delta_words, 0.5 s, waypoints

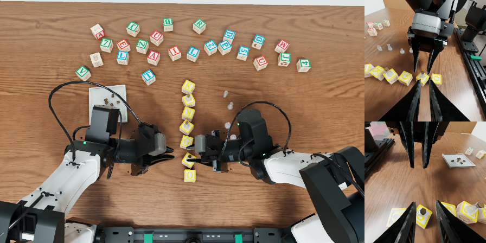R 37 805 198, -92 40 2, -2 -9 100, 31. L -21 765 188, 90 43 5, 9 -9 -99, 16. Camera 877, 2 94 34, 100 -2 0

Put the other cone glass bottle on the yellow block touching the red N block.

R right 29 up 21 near 5 tipnear 1 ccw 1 open 1 L left 68 down 17 away 58 tipnear 4 ccw 26 tipleft 24 open 1
